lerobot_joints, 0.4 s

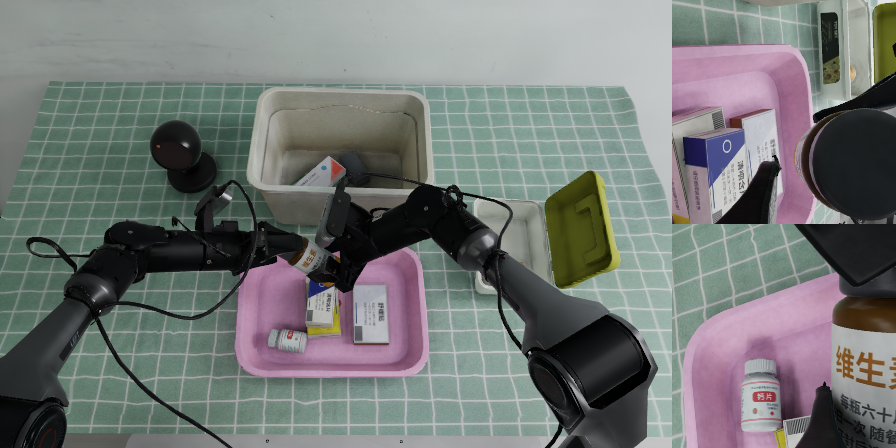R joints 28 107 -78 51 55 -72, 309 26 150, -4 71 -70, 96 -18 -23, 49. L joints -7 88 -53 -74 57 36, 314 83 187, 24 -83 -50, -12 -54 84, 80. Camera 5 -3 862, 46 0 -89, 0 -100 0
{"right_j1.pos": 27.7, "right_j2.pos": 106.7, "right_j3.pos": -78.0, "right_j4.pos": 50.9, "right_j5.pos": 55.4, "right_j6.pos": -72.2, "right_grip.pos": 50, "left_j1.pos": -6.6, "left_j2.pos": 88.0, "left_j3.pos": -53.0, "left_j4.pos": -73.7, "left_j5.pos": 57.0, "left_j6.pos": 36.3, "left_grip.pos": 80}

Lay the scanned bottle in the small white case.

{"right_j1.pos": 19.8, "right_j2.pos": 102.1, "right_j3.pos": -75.0, "right_j4.pos": 42.7, "right_j5.pos": 58.6, "right_j6.pos": -76.0, "right_grip.pos": 43, "left_j1.pos": -15.3, "left_j2.pos": 84.2, "left_j3.pos": -59.0, "left_j4.pos": -50.9, "left_j5.pos": 52.0, "left_j6.pos": 12.4, "left_grip.pos": 81}
